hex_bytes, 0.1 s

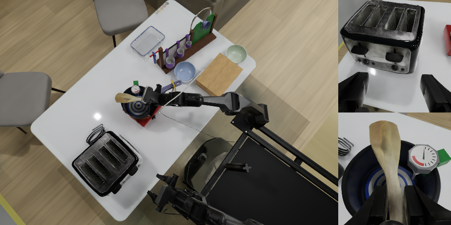R -118 925 303, -71 67 22, 27 -4 96, 16. L -60 914 -90, -77 53 37, 48 9 88, 60. Camera 1154, 0 97 25, 100 0 0

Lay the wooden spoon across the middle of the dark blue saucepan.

7DB7F78208077FD7FBFFF8008008007FE7F87FF4D4
